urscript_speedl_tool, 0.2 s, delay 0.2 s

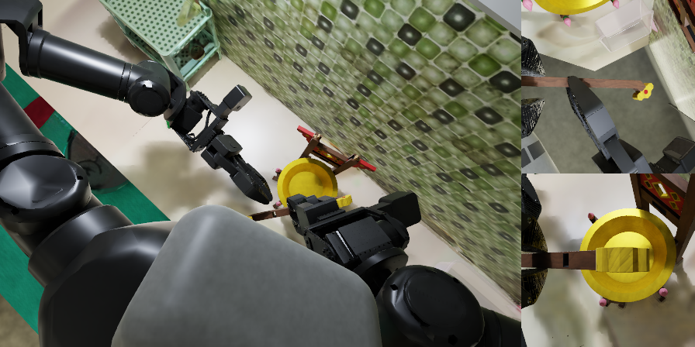R 67 583 12, -22 96 18, 28 24 -93, 15. L 12 588 39, 68 3 -73, -29 -90 -32, 21. Camera 851, 0 99 15, 100 0 0

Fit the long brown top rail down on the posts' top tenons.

speedl(in_tool([0.030, 0.003, -0.037, 0.12, -0.02, 0.18]), a=5) # right
rq_move(255) # right
speedl(in_tool([0.131, 0.128, -0.119, -0.07, -0.54, 0.32]), a=5) # left
rq_move(135) # left
